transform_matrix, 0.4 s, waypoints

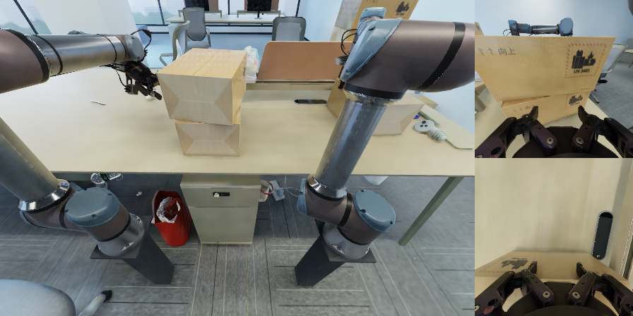R 589 -544 141, 1 -9 -100, 100 10 0, 87. L 447 283 188, -28 -80 -53, -94 33 0, 88. Camera -278 -18 514, 72 1 -69, 1 -100 0
right matrix: -0.097 0.995 0.013 0.589 0.991 0.098 -0.091 -0.544 -0.092 0.004 -0.996 0.141; gripper: 0.087
left matrix: -0.172 -0.943 -0.285 0.447 -0.501 0.333 -0.799 0.283 0.848 0.005 -0.529 0.188; gripper: 0.088

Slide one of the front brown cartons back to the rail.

right matrix: -0.047 0.999 0.008 0.599 0.994 0.048 -0.096 -0.575 -0.096 0.004 -0.995 0.141; gripper: 0.088
left matrix: -0.150 -0.951 -0.271 0.449 -0.478 0.310 -0.822 0.279 0.865 0.006 -0.501 0.187
